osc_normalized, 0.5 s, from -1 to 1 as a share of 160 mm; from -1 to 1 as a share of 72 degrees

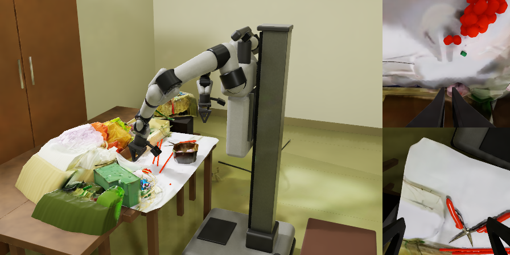R 249 -250 137, 0 0 -100, -36 93 0, 89. L 440 173 45, 32 -2 -95, -2 100 -2, 8. Camera -436 1681 831, 34 -87 -34, -93 -37 0

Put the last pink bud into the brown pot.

[0.000, 0.000, 0.000, 0.000, 0.000, 0.000, -1.00, -0.016, -0.008, -0.010, 0.000, 0.000, 0.000, 0.82]
